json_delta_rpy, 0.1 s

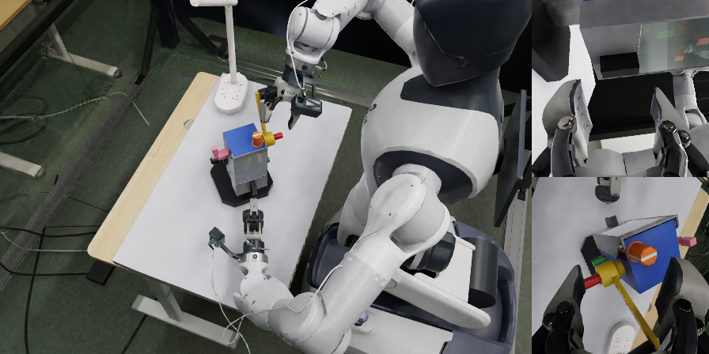R 346 38 337, 13 58 -80, 84 37 40, 69. L 365 164 115, 38 -92 9, -8 6 99, 59. Camera 110 743 1244, 19 -51 -84, -94 -35 0

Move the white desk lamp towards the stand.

{"left": {"position": {"x": -1.2, "y": 2.6, "z": -0.4}}}
